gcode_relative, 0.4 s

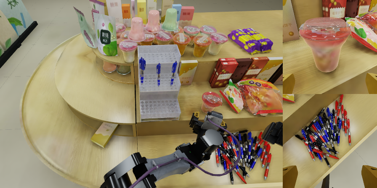R 177 -440 320, 38 -36 -85, -67 -75 2, 74. L 351 -301 199, 88 -46 -9, -46 -89 1, 81. Camera 2 0 777, 66 -2 -75, -4 -100 -1

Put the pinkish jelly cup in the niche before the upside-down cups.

T1 G91 G1 X-0.1 Y-0.3 Z0.3 A0.0 B0.0 C0.0 S73.5
T2 G91 G1 X13.2 Y-5.8 Z-4.0 A1.4 B0.5 C-1.0 S80.3
